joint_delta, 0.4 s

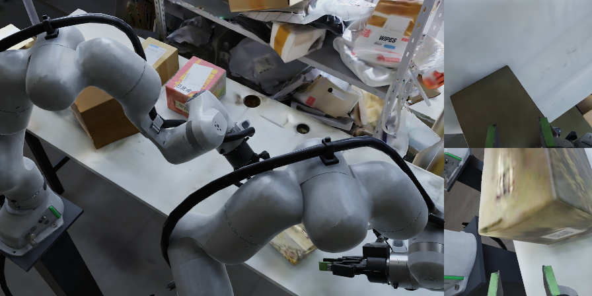R joints -40 33 -13 -114 24 81 -122, 273 -519 90, -25 87 -43, 71 -14 -69, 41. L joints -48 26 -6 -116 -85 156 -30, 384 -269 113, -2 -70 -72, 83 -41 38, 40. Camera -303 -552 1260, 51 32 -79, 54 -84 0

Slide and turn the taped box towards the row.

R523522517478524548508499 L489569476556444534545501
